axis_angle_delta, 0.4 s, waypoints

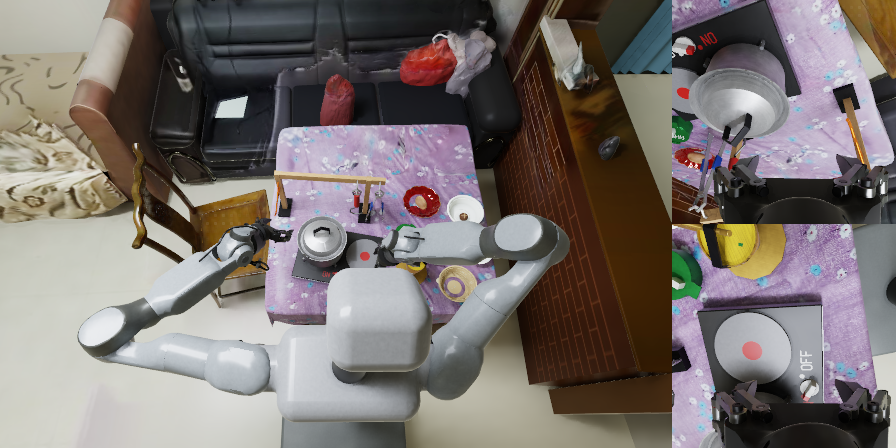R 379 -101 199, 18 24 -95, -96 26 -11, 89. L 489 213 301, 60 -32 -74, 47 88 0, 89. Camera -101 24 1463, 46 0 -89, 0 -100 0

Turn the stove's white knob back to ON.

done
